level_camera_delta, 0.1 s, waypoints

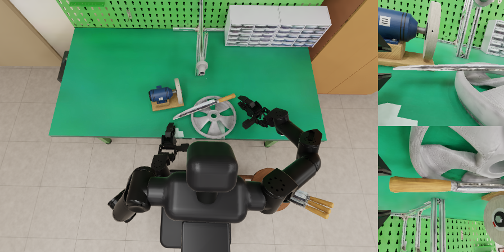R 317 1184 575, -61 35 71, -19 -94 30, 47. L -113 1219 418, 14 27 95, 17 94 -30, 29. Camera 1283, -1 95 32, 100 1 0

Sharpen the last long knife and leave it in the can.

R490515512499500500499 L500499500500500500501
